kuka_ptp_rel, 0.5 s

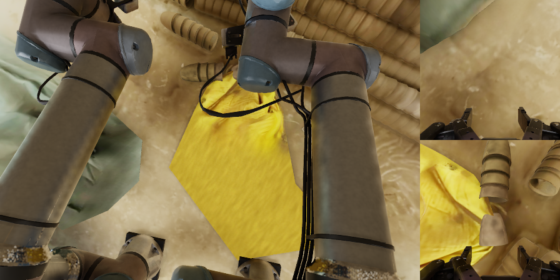R joints 90 -56 81 -115 -89 78, 693 -64 102, 1 0 -100, 98 21 1, 72. L joints 87 -63 84 -111 -90 61, 663 301 140, -1 0 -100, 89 46 -1, 72. Camera 425 -35 744, 2 9 -100, 17 -98 -9

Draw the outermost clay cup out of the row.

R: PTP_REL {A1 2.06, A2 1.80, A3 1.85, A4 -4.34, A5 -3.84, A6 -1.26}
R: GRIP(78.2)
L: GRIP(72.2)
